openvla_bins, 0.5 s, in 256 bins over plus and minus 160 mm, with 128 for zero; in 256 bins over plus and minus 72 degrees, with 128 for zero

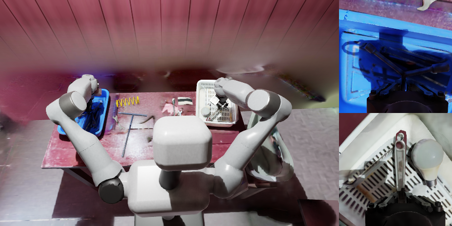R 328 -30 1329, 18 34 92, -71 -61 36, 17. L -514 4 1304, -26 54 80, 18 84 -51, 10. Camera 1158, 1 -51 -86

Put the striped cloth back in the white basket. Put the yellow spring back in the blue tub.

128 130 132 129 128 128 88 128 130 132 129 128 128 72
